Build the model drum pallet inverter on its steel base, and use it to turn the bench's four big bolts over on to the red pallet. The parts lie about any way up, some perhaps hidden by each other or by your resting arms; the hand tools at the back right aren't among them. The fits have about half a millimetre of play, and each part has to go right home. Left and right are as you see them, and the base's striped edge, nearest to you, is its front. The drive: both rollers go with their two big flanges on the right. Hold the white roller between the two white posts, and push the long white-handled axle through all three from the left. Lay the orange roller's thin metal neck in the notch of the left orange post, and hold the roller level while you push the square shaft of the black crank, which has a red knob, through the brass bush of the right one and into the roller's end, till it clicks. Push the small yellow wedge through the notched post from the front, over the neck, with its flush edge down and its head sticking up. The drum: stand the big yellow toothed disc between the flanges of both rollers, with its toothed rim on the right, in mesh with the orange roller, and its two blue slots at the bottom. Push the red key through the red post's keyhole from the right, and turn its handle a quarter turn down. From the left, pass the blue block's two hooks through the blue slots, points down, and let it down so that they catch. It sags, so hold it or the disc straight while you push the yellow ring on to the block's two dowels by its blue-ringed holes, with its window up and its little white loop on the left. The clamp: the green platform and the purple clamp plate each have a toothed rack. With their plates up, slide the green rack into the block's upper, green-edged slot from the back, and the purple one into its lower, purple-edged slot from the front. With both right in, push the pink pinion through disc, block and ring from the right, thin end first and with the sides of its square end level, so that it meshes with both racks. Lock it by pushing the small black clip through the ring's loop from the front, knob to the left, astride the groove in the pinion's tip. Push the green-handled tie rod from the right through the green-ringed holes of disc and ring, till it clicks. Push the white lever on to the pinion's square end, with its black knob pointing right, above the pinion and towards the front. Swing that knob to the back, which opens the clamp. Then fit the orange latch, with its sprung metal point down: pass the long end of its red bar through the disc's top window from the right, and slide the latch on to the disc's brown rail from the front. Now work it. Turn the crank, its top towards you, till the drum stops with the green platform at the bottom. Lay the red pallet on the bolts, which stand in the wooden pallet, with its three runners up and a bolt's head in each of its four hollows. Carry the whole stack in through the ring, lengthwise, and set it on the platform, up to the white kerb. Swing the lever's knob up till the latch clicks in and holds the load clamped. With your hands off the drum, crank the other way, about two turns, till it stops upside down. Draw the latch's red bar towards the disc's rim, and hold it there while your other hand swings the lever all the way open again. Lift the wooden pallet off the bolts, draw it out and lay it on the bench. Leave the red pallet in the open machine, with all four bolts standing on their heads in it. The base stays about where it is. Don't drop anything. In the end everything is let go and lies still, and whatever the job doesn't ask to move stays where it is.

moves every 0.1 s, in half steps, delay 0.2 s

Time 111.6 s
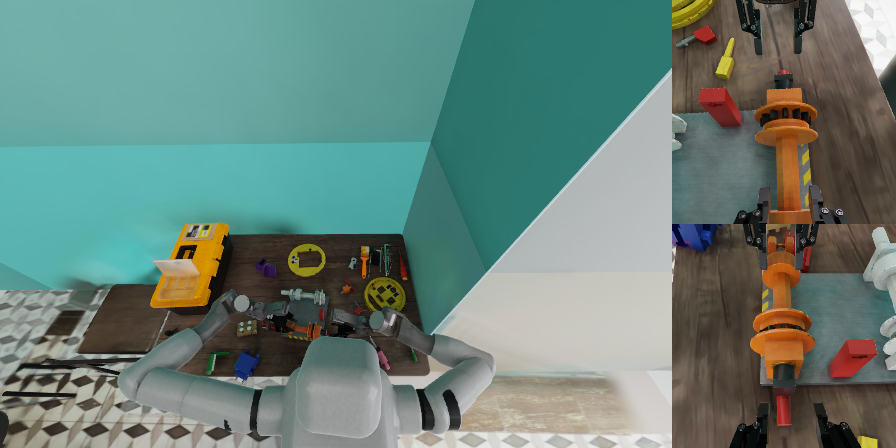C551 R496780335430570513518499598036e615732290 L456777336570571490486501401032e373695276

R547528542500516500493
R544526539499516498495
R526516525499510498500
R520512518498506501500
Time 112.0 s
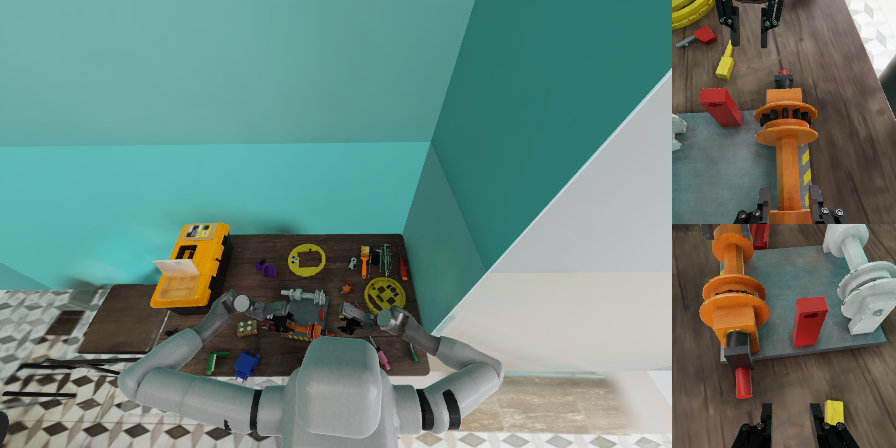C551 R505785343432571521529499596030e617730287 L456777336570571490486501401032e373695276

R520512520500508500500
R525516521499508498500
R518512515500506500500
R516508515
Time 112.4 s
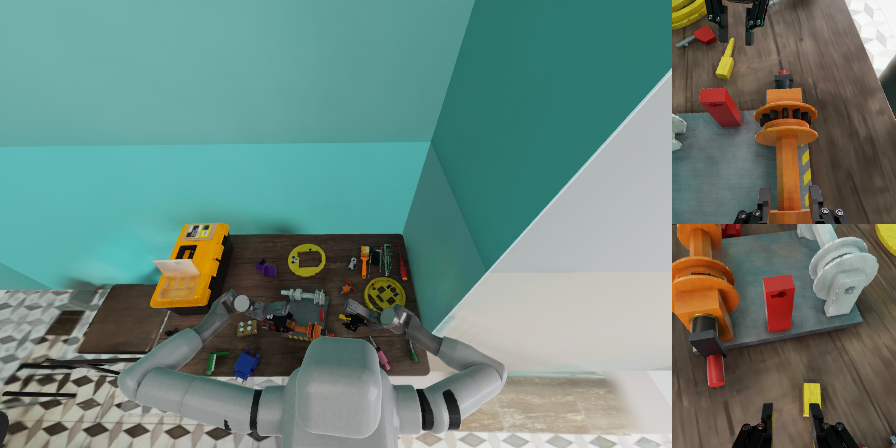C551 R509788347433571524533500594030e618730285 L456777336570571490486501401032e373695276

R513506512500504500500
R510506511
R510506511500504500500
R512508510500506500500
